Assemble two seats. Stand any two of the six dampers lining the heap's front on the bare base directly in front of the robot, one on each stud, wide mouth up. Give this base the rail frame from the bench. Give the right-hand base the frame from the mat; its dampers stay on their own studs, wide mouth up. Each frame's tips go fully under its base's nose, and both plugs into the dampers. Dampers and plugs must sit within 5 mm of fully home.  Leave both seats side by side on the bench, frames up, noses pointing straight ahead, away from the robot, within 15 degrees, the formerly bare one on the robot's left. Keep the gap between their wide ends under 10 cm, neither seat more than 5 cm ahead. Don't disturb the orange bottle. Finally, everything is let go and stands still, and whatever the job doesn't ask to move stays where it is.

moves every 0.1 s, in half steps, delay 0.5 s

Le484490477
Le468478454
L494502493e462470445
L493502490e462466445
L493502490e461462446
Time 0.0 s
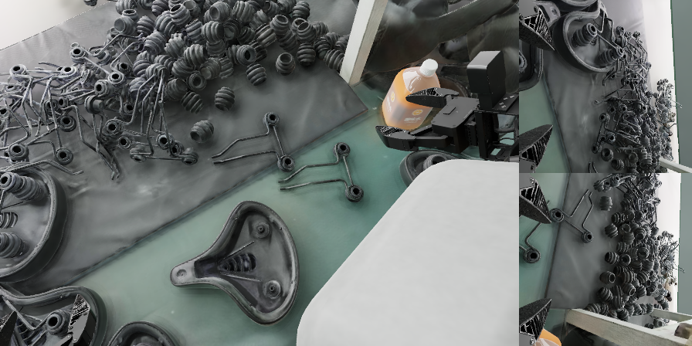C565 R561667357442559556571503571093e610656249 L420664271481556580597498525092e487655172

L491504491e462460449
L493504492e461456451
L494504493e463454452
L494506493e464450454
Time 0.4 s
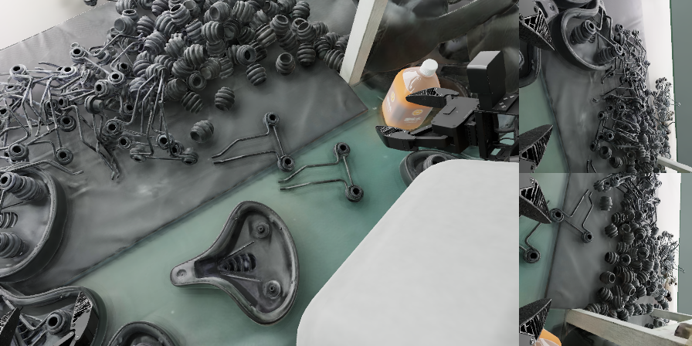C565 R561667357442559556571503571093e610656249 L421664272482556581597497524092e481651165

L494506493e464450459
L496506494
L498506495
hold
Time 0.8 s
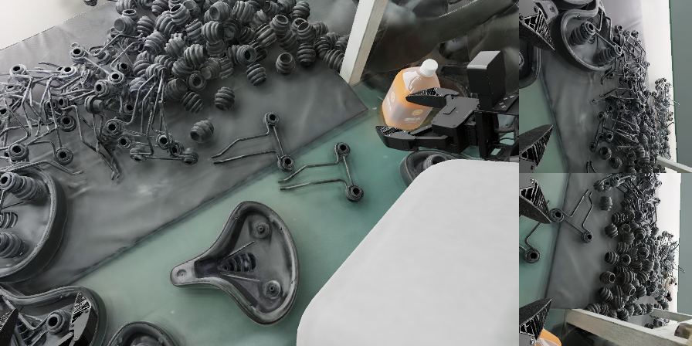C565 R561667357442559556571503571093e610656249 L420663272481555581597497524092e474643155

hold
Re528490502
Re555480506
R507500499e568472505
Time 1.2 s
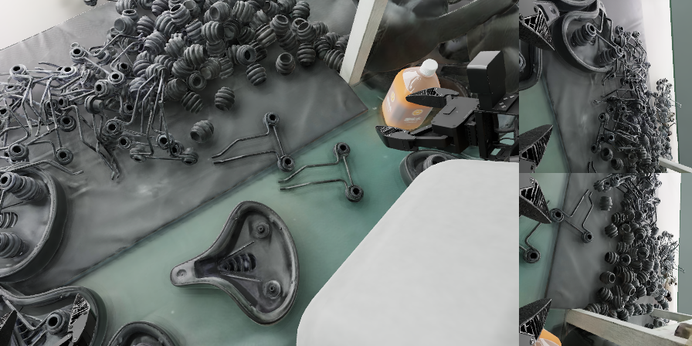C565 R561667357442559556571503571093e611655249 L420664271481556581597498524092e468636149

R509502500e568468505
R509502500e567464507
R511504501e565462508
R511504501e561458506
R509504500e560456508
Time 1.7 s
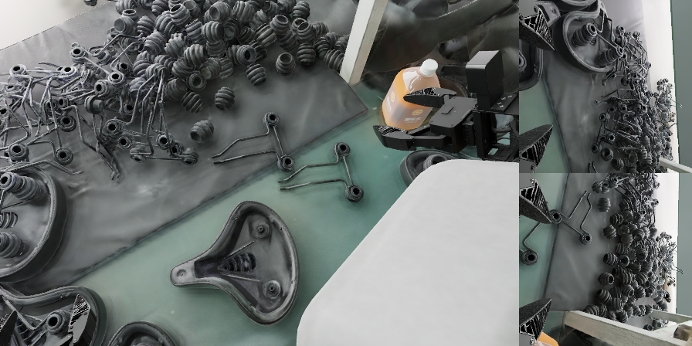C565 R560667357441559556571504571093e617653250 L420664271481556580597498525092e468636148

R507504499e558452509
R507506499e555450510
R507506499e539462507
R507508499
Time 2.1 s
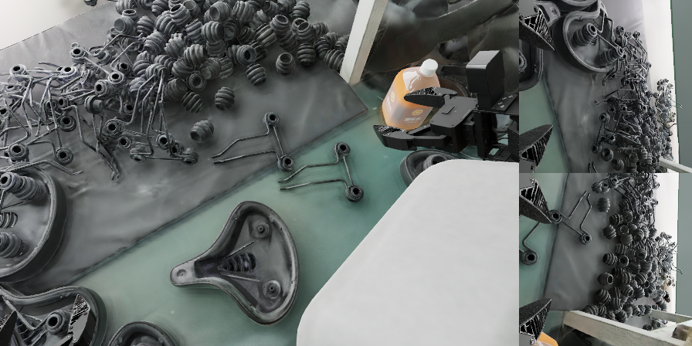C565 R560666357441559556571503571093e630646251 L420664271481556580597498525092e468636148

R504504500
hold
hold
hold
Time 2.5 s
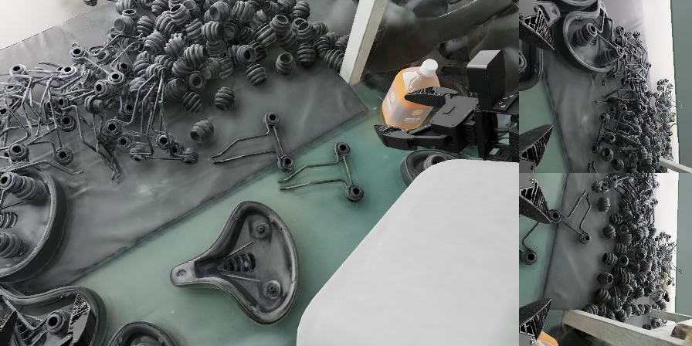C565 R560666357441559556571503571093e640637253 L420664271481556580597498525092e468636148

L516506508494506499463
L530514516488512501463
L558522536479524501469
L583530545471532500485
L598534559464540501500
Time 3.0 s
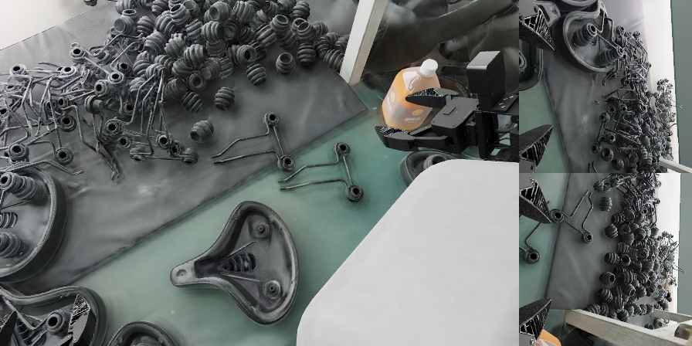C565 R561667356442559556571503571093e642636253 L420664271481556580597498525092e467636149

L607540568460544501500e374504666
L615538576460548501500e366462683
L609544569457548502500
L610554562452550504500e419424712
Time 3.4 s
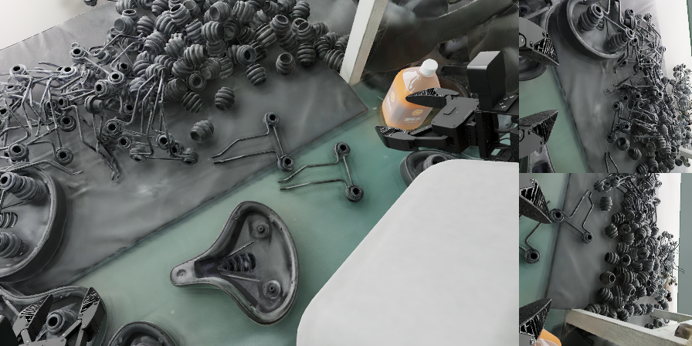C565 R561667356442559556571503571093e642636253 L428669274490566574599499514057e458635156

L622558566447554504500e449410737
L614556562448552507500e481404736
L603554559452550508500e513398729
L574542545463538509500e526414680
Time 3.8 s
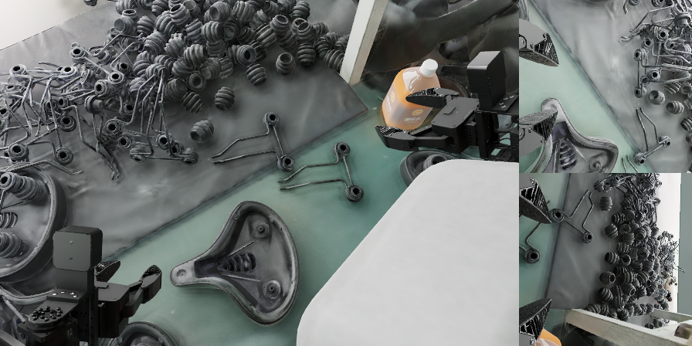C565 R561667357442559556571503571093e642635253 L453679288512585551598497482056e434633189

L540526532475526511500e534438622
L511512514490512507500
L501502503
hold
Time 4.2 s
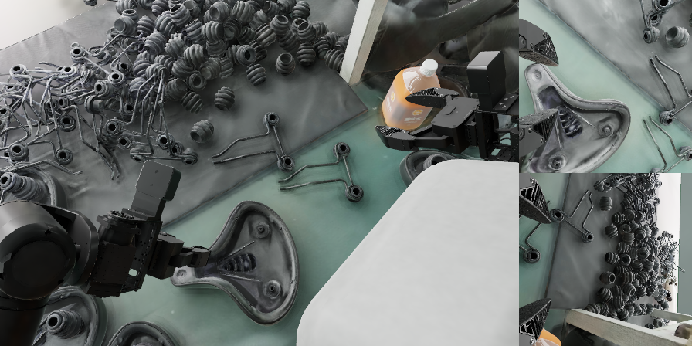C565 R561667357442559556571503571093e642635253 L472686297524594525591488460056e427623218

hold
hold
L503518504
L508538506
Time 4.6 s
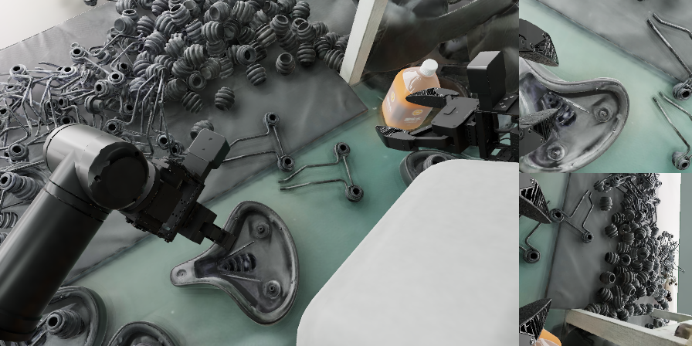C565 R561667357442559556571503571093e642635253 L480691302522597508584485448056e432613240

L516558503
L519568502e507502508
L514554498e502490510
L503538495
L500516500500502500460
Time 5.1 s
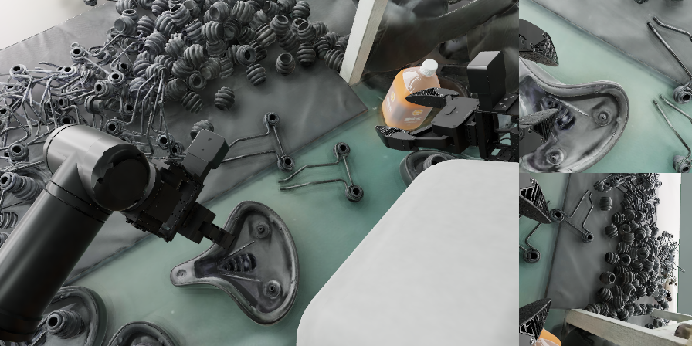C565 R561667357442559556571503571093e642635253 L480693303522597509584486448056e432613240

L502506501498502499460
L502502501500500500460
L499500502500500500472
L500500500500500500484
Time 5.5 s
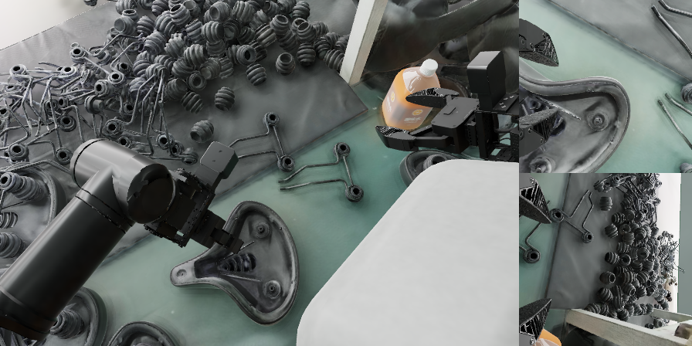C565 R561667357442559556571503571093e642635253 L483704304522597508584485448056e433614241

L500500500500500500484
L500500500500500500484
hold
hold
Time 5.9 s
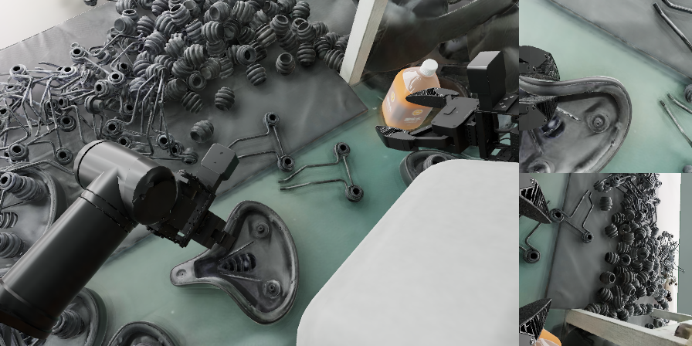C565 R561667357442559556571503571093e642635253 L483705304522597507584485448017e433614242

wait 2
L500480500
L500460500
L508438506503506499490
L512428512503512499490e490440522
L529452514503534499490e502432538
L538480513502554501490
L550500506499564502490
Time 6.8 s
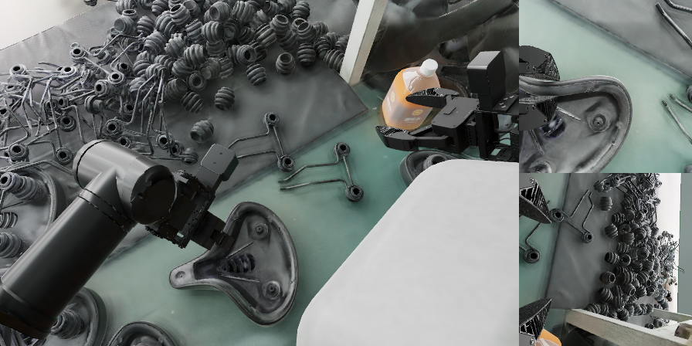C565 R561667357442559556571503571093e642635253 L482704303522597506584485448017e433613242

L554502503499568502490
L548504505501568503490
L547506504501568503490
L545506503500566504490
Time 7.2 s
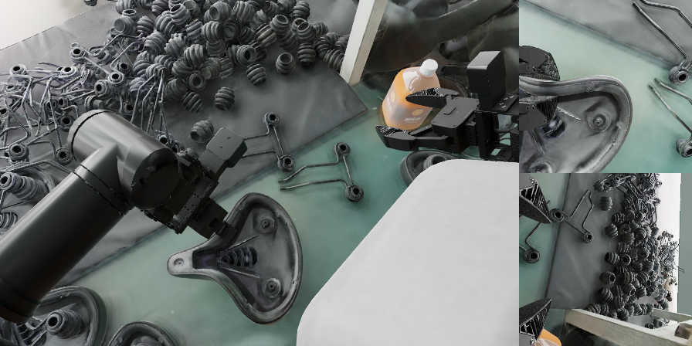C565 R561667357442559556571503571093e642635253 L486694305524597504574484435017e433604247

L544506505498566504490
L540510508499558502490e541500530
L533518509501550503490e535518521
L523538502500528500490
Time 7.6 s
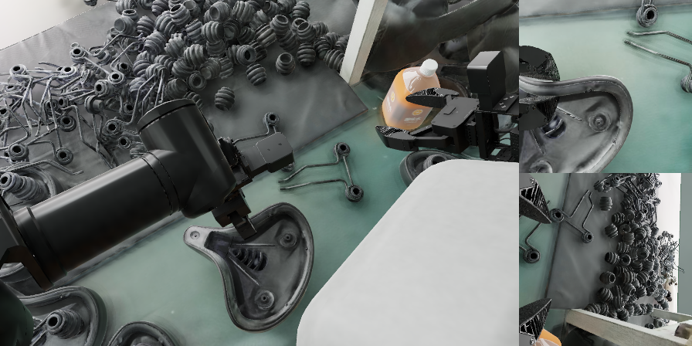C565 R561667357442559556571503571093e642635253 L497694307524597493535485408017e440594256

L515554496498512499490
L502546496
L501530498e503538495
L502512501e498528495
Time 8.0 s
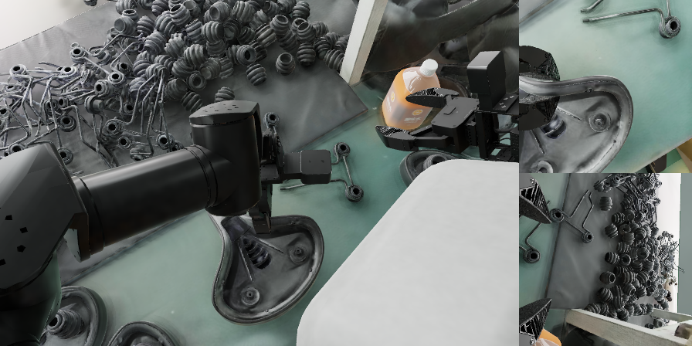C565 R561667357442559556571503571093e642635253 L507696309516597484487486402017e449591264

L505504498
L504498500
hold
hold
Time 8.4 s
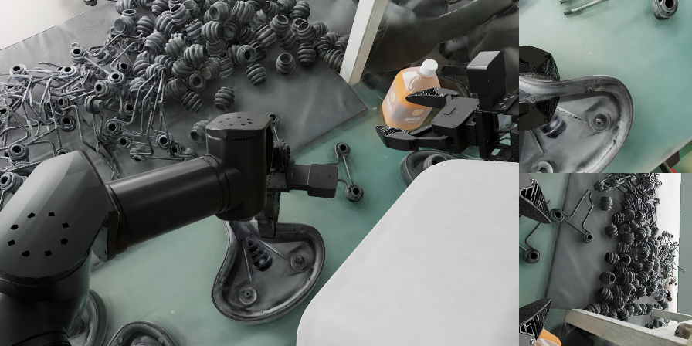C565 R561667357442559556571503571093e642635253 L508704309515597482482485403017e452596265

R484506501503494495473 L503498499498500499534
R467512504505488489473 L503500499500500500534
R434520505507476479477 L499486502500500500529
R411528507511466472489 L496472505500500500512
R386534509513456467500 L484440510e475484488
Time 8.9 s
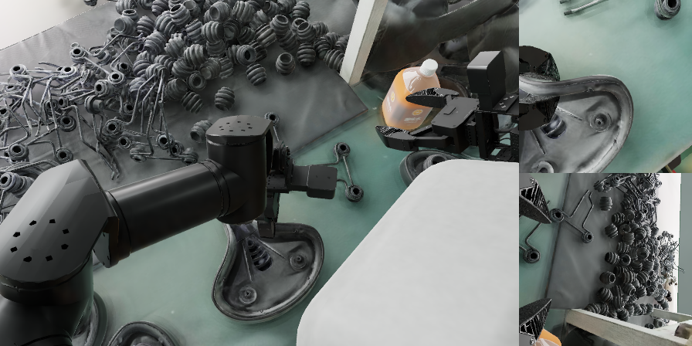C565 R561667357442559556571503571093e642635255 L508705309515597482482485403017e452599264

R372544509517452459500 L473420510e463476480
R365542510518448457500 L445428490504498495500
R363540511518448457500 L413444468507498494500
R360542516519446454500e360472653 L387458449508496497500
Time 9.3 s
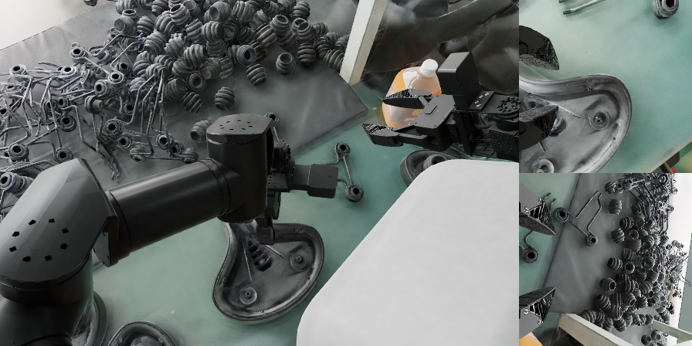C565 R553671358443564552562492578067e643634266 L509704309515597481482484403048e451598264

R351542517523442451500e335464641 L385460444508498497500
R343544520525440447500e315448628 L384462441506498496500
R341546523526438444500e297434608 L381462442506498496500
R346546527528438445500e290424581 L384462441506496496500e439492370
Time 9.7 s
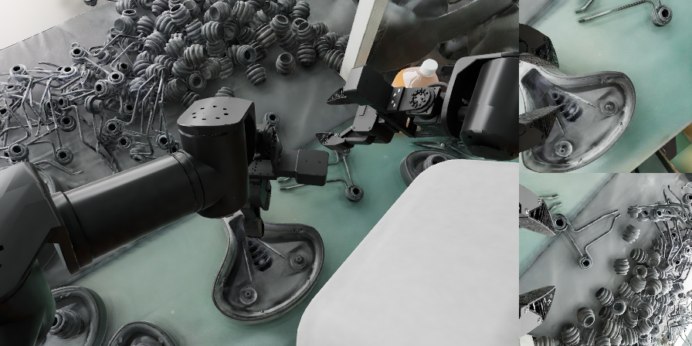C565 R529680360447574541529470591066e634628299 L501690307517597482482486403049e442593258

R354542529527440446500e294424545 L384462441506496496500e452500365
R389532530523454456500 L387462443507496494500
R412526527518466466500 L386460442506496496500
R440520520514476475500 L390462447506496496500
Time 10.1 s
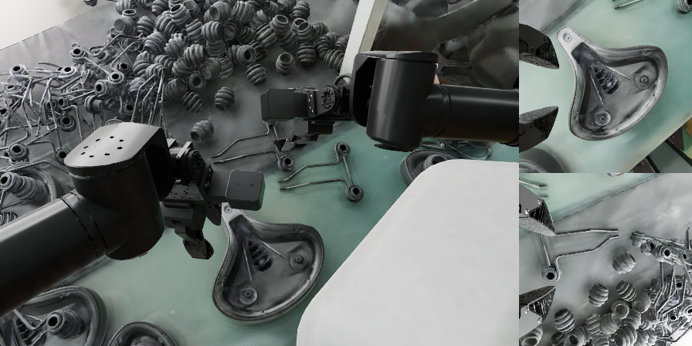C565 R504689361456584533488459590066e607623321 L478682297520597488483491402049e424586237

R460512515510484483500 L397466452506494496500
R482504509506492492500 L419478465505494498500
R495498506 L443484476e503512455
R500498504 L473492487e501512478
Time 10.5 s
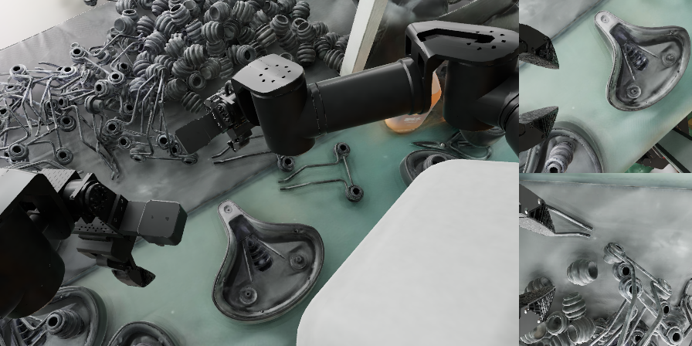C565 R476698364473591532443458570066e571612329 L455674285523597492483496402049e415585212

L492498498
hold
hold
hold
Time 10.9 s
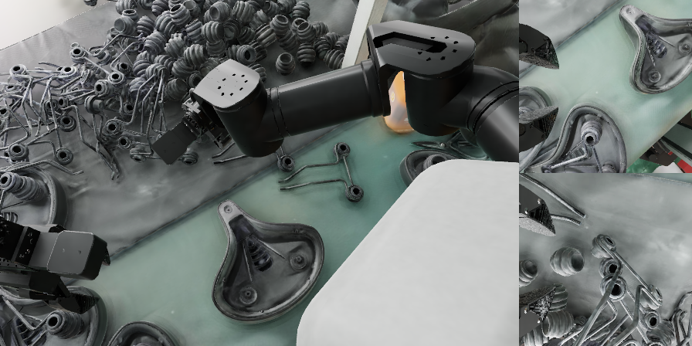C565 R469700366478591534432461562066e558609326 L437668276526597496485499401049e414584195

R494516508
R490536513
R491556515
R490566517
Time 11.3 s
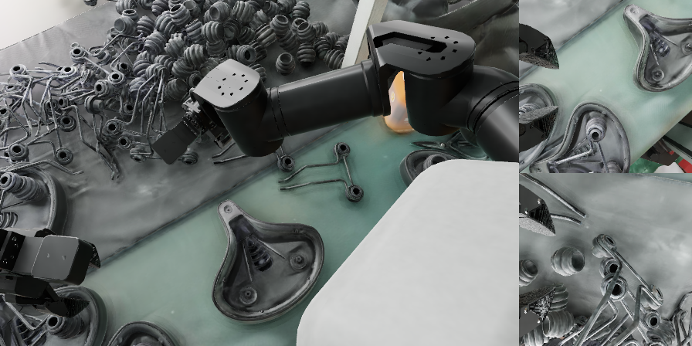C565 R469700366478591534432461562066e557610325 L435667275526597496486500401049e414586193

R495552515
R500538509
R498520504500502500460
R501508498498500499460
R500504496498500499460
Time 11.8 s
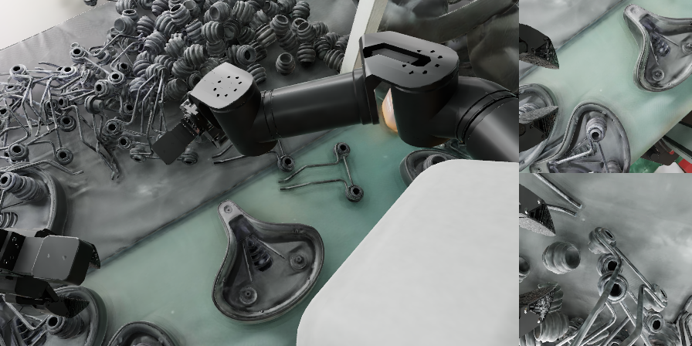C565 R466707370478591535432460561066e554612322 L435667275526597496486500401049e414586193

R500502496500500500460
R499502497500500500460
R500502496498500499460
R502502496
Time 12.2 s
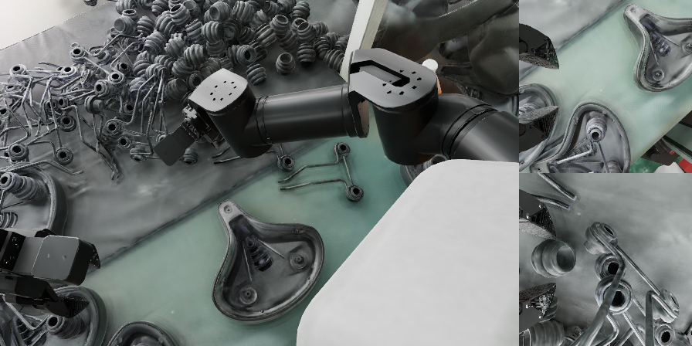C565 R466713372478591535432460561054e549616318 L435667275526597496486500401049e414586193

R500502496
R498502495
R500502496
R500502496
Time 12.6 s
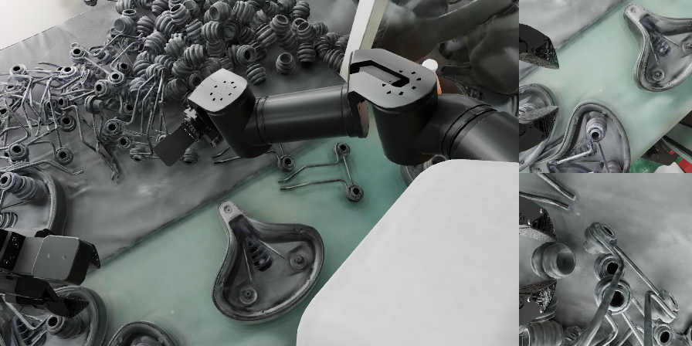C565 R466713372478591535432460562050e549616318 L435667275526597496486500401049e414586193

R500502496
R500502496
R500502496
R502482490
R507462485
R513438468496500505490
R521424450490500507490
R529430414473500511490
R533438392459502516490
R542446385452504517490
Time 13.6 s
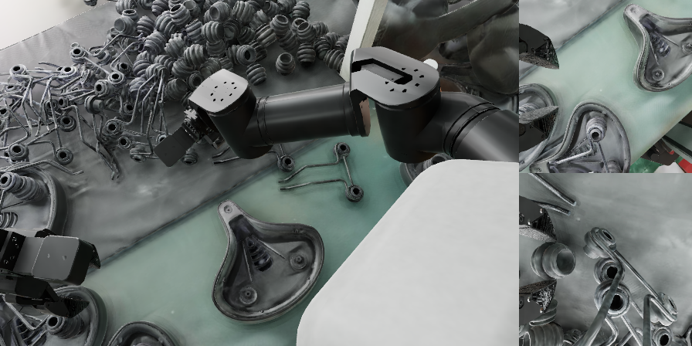C565 R467712370479592534432462562050e552615320 L435667275526597496486500401049e414586193

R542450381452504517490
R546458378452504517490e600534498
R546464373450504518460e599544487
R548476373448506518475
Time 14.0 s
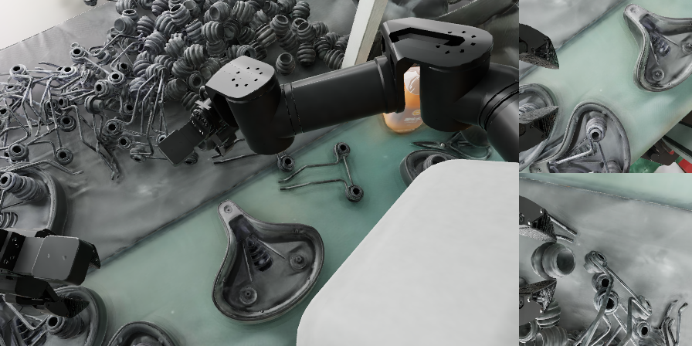C565 R473699356475595521434468568050e565610328 L435667275526597496486500401049e414586193

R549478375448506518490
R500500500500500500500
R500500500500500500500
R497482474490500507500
